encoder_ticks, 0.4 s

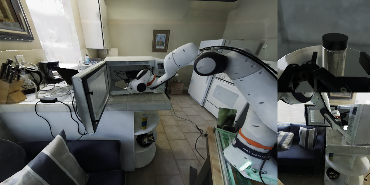R joints -3 45 -5 -79 -120 140 -44, 876 -203 690, 74 -66 -12, -67 -74 -1, 74. Camera 323 587 982, 45 -79 -41, -86 -50 2
2010,2559,1988,1152,683,3642,1544,74

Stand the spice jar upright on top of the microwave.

1988,2627,1995,1255,719,3673,1488,74
